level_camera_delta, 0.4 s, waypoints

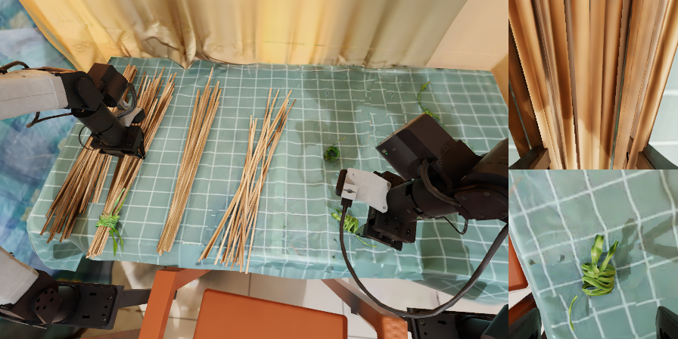R 197 461 122, -23 97 8, 34 1 94, 74. L -340 543 312, -1 100 0, 100 1 -9, 43. Camera 564, -3 90 43, 100 4 0

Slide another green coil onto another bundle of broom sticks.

R500500500500500500501 L499500498499500500549
